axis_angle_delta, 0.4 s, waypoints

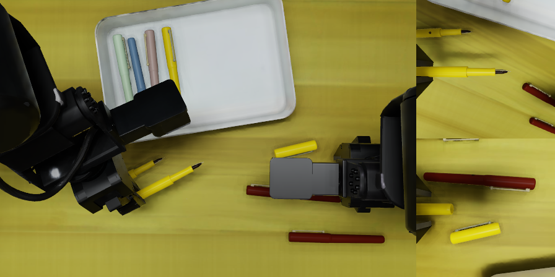R 265 -184 25, 0 0 -100, 100 0 0, 30. L 231 116 79, -42 -23 -88, -78 -40 48, 12. Camera 300 2 698, 2 2 -100, 0 -100 -2

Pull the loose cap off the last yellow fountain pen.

right position: 1.0 1.8 3.2; rotation: 0.08 -0.03 1.00 3.8; gripper: 3.2
left position: 0.0 0.0 0.0; gripper: 0.0
